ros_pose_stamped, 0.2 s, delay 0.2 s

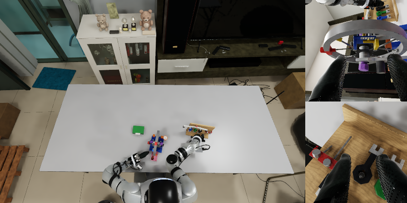R 362 -315 70, 55 -52 -65, 17 84 -52, 29. L 235 73 100, 36 -91 19, 29 -8 -95, 47. Camera 28 42 1169, 49 -1 -87, -1 -100 0
right_pose: {position: {x: 0.3620, y: -0.3147, z: 0.0705}, orientation: {x: 0.001, y: 0.909, z: -0.285, w: 0.303}}
right_gripper: {position: 0.0291}
left_pose: {position: {x: 0.2352, y: 0.0725, z: 0.0999}, orientation: {x: -0.043, y: 0.635, z: -0.734, w: 0.236}}
left_gripper: {position: 0.0471}

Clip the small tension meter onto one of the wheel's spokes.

right_pose: {position: {x: 0.3621, y: -0.3146, z: 0.0704}, orientation: {x: 0.001, y: 0.909, z: -0.285, w: 0.303}}
right_gripper: {position: 0.0299}
left_pose: {position: {x: 0.2337, y: 0.0803, z: 0.0989}, orientation: {x: -0.042, y: 0.638, z: -0.732, w: 0.236}}
left_gripper: {position: 0.0479}
